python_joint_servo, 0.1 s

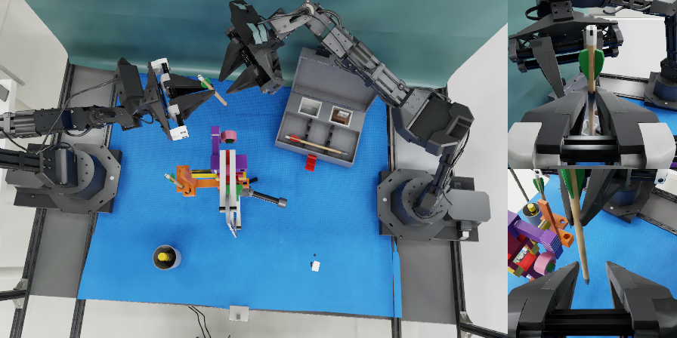R joints -33 21 -36 51 79 -64, 153 54 381, -47 69 -56, 83 56 -1, 26. L joints 13 -30 36 112 8 -109, 119 84 413, 37 -93 -3, -93 -37 -7, 5. Camera -195 -21 1047, 25 1 -97, 8 -100 1
right.servo_j([-0.583, 0.367, -0.631, 0.896, 1.372, -1.117])
right.gripper.move(0.026)
left.servo_j([0.231, -0.528, 0.624, 1.950, 0.143, -1.894])
left.gripper.move(0.005)

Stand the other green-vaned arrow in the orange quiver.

right.servo_j([-0.600, 0.349, -0.637, 0.898, 1.382, -1.121])
left.servo_j([0.358, -0.577, 0.618, 1.970, -0.182, -1.884])
left.gripper.move(0.000)
